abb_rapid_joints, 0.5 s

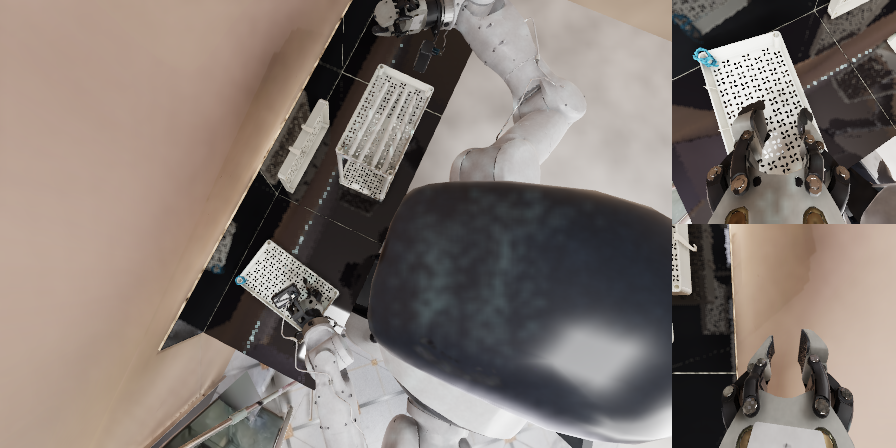R joints -135 -36 156 -80 -112 -2 -73, 308 -579 401, 85 52 1, 0 -1 100, 34. L joints 80 -40 -36 -123 53 20 -28, 314 79 110, 57 -51 -64, -61 -79 7, 40. Camera 218 14 1062, 5 -15 -99, -95 -31 0
T_ROB_R: MoveAbsJ [-135.0,-36.3,155.7,-80.0,-112.0,-1.8,-72.9], vmax, fine, tool0;
T_ROB_R: g_MoveTo 34.1;
T_ROB_L: MoveAbsJ [80.1,-39.9,-35.9,-123.5,53.1,19.8,-27.7], vmax, fine, tool0;
T_ROB_L: g_MoveTo 40.0;

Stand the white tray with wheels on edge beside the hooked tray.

T_ROB_R: g_MoveTo 34.5;
T_ROB_L: MoveAbsJ [87.4,-33.1,-40.7,-127.2,50.1,31.1,-25.5], vmax, fine, tool0;
T_ROB_L: g_MoveTo 39.6;
